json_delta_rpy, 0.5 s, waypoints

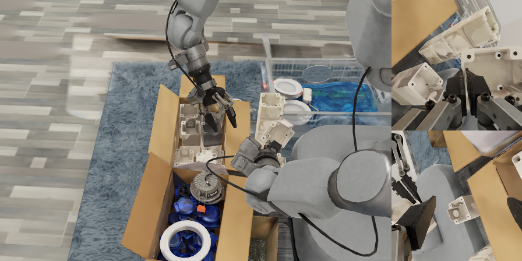R 336 -13 242, -44 52 -73, 68 -34 -65, 78. L 211 30 232, -13 -86 -49, -49 -38 79, 3. Camera 352 844 1160, 5 -68 -74, -100 -7 -1

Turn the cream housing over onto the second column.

{"right": {"position": {"x": 31.5, "y": 3.1, "z": -36.0}, "rotation": {"roll": -7.8, "pitch": -19.9, "yaw": 15.4}, "grip": 0.79}, "left": {"position": {"x": 3.9, "y": -17.1, "z": -18.6}, "rotation": {"roll": 15.1, "pitch": -14.9, "yaw": -17.8}, "grip": 0.00}}
